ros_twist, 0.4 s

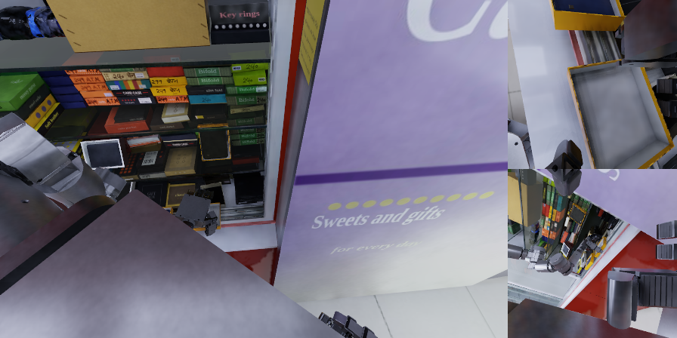R 231 -60 181, 25 96 14, 13 -18 98, 121, tips -60 -29 152, -101 -167 146, -76 -187 143, -6 -90 63. L 327 463 49, -5 -7 -100, 59 81 -8, 118, tips -60 52 145, -90 185 128, -68 211 123, -11 105 33. Base. Head 34 49. Camera 49 36 879, 54 37 -75, 57 -82 0

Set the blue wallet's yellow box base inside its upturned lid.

right_twist: {linear: {x: 0.000, y: 0.000, z: 0.000}, angular: {x: 0.00, y: 0.00, z: 0.00}}
right_gripper: {position: 0.124}
right_thumb: {thumb_x: 0.000, thumb_y: 0.000, thumb_z: 0.000}
right_index: {index_x: 0.000, index_y: 0.000, index_z: 0.000}
right_middle: {middle_x: 0.000, middle_y: 0.000, middle_z: 0.000}
right_ring: {ring_x: 0.000, ring_y: 0.000, ring_z: 0.000}
left_twist: {linear: {x: -0.002, y: 0.010, z: 0.004}, angular: {x: -0.03, y: -0.03, z: 0.00}}
left_gripper: {position: 0.124}
left_thumb: {thumb_x: 0.000, thumb_y: -0.003, thumb_z: 0.001}
left_index: {index_x: -0.003, index_y: 0.005, index_z: -0.001}
left_middle: {middle_x: -0.002, middle_y: 0.003, middle_z: -0.001}
left_ring: {ring_x: 0.000, ring_y: 0.000, ring_z: 0.000}
cmd_vel: {linear: {x: 0.000, y: 0.000}, angular: {z: 0.000}}
head: {pan: 0.00, tilt: 0.00}
